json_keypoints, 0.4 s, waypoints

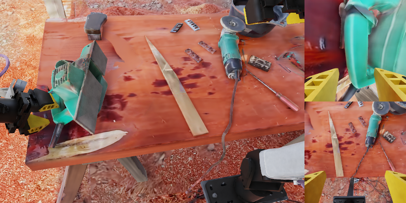R 275 -357 313, 50 0 -87, -1 -100 0, 93. L 267 163 55, 25 -73 -64, 30 -57 77, 53. Camera -81 2 556, 56 -19 -80, -19 -98 10
{"right": {"points": [215.5, -356.6, 417.6, 275.4, -300.2, 313.6, 274.5, -413.2, 313.1]}, "left": {"points": [236.2, 250.6, 130.9, 277.6, 142.6, 82.7, 255.8, 183.6, 26.8]}}

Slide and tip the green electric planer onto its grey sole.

{"left": {"points": [246.1, 233.6, 124.2, 294.3, 128.4, 76.1, 272.8, 169.2, 20.1]}}
